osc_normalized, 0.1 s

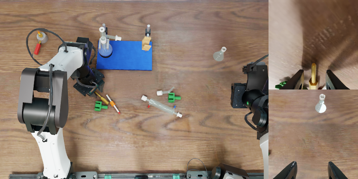R 283 -301 196, 64 0 -77, 0 -100 0, 37. L 322 167 15, -23 -24 -94, 74 -67 -1, 27. Camera 31 33 906, 32 -1 -95, -1 -100 1

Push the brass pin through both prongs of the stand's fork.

[0.000, 0.000, 0.000, 0.000, 0.000, 0.000, 0.18, 0.000, 0.000, 0.000, 0.000, 0.000, 0.000, 0.48]
